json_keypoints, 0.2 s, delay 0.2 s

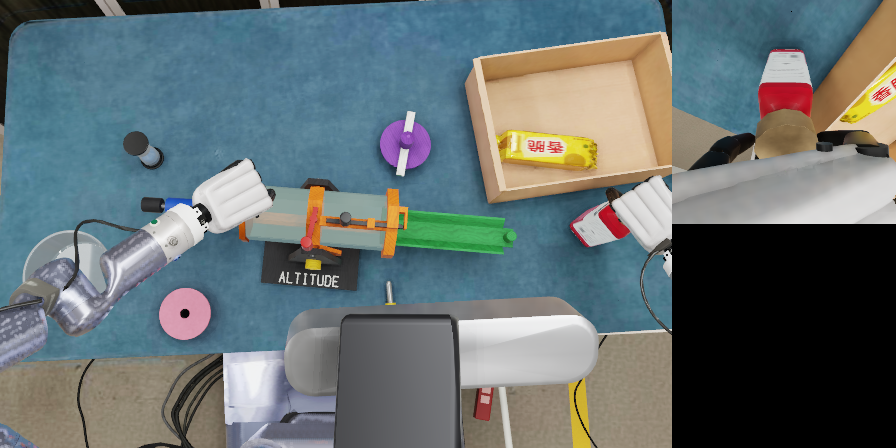R 386 -496 191, 13 -21 -97, 82 57 -1, 54, tips -32 69 151, -33 135 148, -39 82 102, -49 85 83, -67 89 77. L 416 144 225, 1 0 -100, 40 -92 0, 22, tips 38 82 140, 43 120 138, 48 81 97, 58 84 76, 74 85 68. Camera 220 1 1124, 17 0 -99, -3 -100 0
{"right": {"points": [370.5, -471.5, 307.8, 355.8, -517.3, 191.8, 416.3, -474.8, 190.9], "thumb": [-31.9, 68.8, 150.9], "index": [-33.3, 134.7, 148.2], "middle": [-38.5, 81.5, 102.5], "ring": [-49.4, 84.8, 83.4], "little": [-66.6, 88.8, 77.5]}, "left": {"points": [415.0, 144.3, 344.8, 424.3, 125.1, 224.9, 407.8, 163.6, 224.7], "thumb": [37.7, 81.9, 140.2], "index": [43.2, 119.8, 137.6], "middle": [48.0, 81.4, 96.6], "ring": [57.9, 83.7, 75.9], "little": [74.2, 85.2, 68.4]}}

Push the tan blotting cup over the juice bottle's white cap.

{"right": {"points": [369.1, -473.4, 301.5, 357.7, -515.2, 185.7, 407.0, -481.0, 184.0], "thumb": [-31.9, 68.6, 151.0], "index": [-33.3, 134.9, 148.2], "middle": [-38.5, 81.5, 102.4]}, "left": {"points": [414.8, 144.1, 344.9, 421.9, 130.7, 225.0, 410.3, 157.6, 224.9], "thumb": [37.8, 81.8, 140.3], "index": [43.2, 119.5, 137.5], "little": [74.3, 85.2, 68.5]}}
